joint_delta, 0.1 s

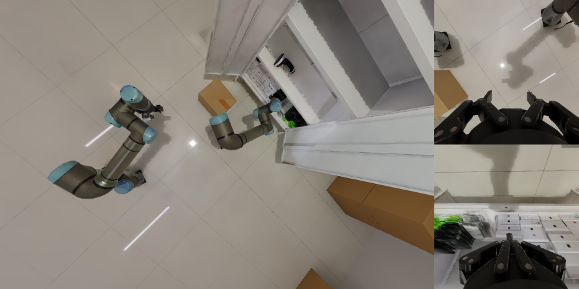R joints -1 -107 126 -149 -77 -15, 186 -967 322, 22 -63 -75, 94 34 0, 0. L joints 29 -74 61 -78 -90 -47, 405 7 398, 0 0 -100, 24 97 0, 88. Camera 100 -156 1301, -8 -17 -98, -38 -90 19

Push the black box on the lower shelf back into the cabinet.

R510526479493494508501
